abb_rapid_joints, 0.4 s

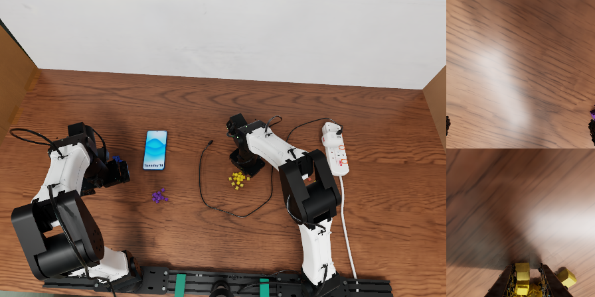R joints 28 125 90 -55 0 71, 357 -61 13, -2 -2 -100, -68 -73 3, 15. L joints 23 93 62 -60 1 0, 250 355 87, -1 -1 -100, 39 -92 0, 94. Camera -13 16 884, 46 0 -89, 5 -100 2
T_ROB_R: MoveAbsJ [28.2,124.9,89.6,-55.2,0.0,71.2], vmax, fine, tool0;
T_ROB_R: g_MoveTo 15.4;
T_ROB_L: MoveAbsJ [22.8,92.9,61.7,-59.7,1.0,0.2], vmax, fine, tool0;
T_ROB_L: g_MoveTo 94.5;

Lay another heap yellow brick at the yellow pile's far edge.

T_ROB_R: MoveAbsJ [26.4,117.3,87.5,-56.1,-0.7,66.2], vmax, fine, tool0;
T_ROB_R: g_MoveTo 16.2;
T_ROB_L: g_MoveTo 94.7;
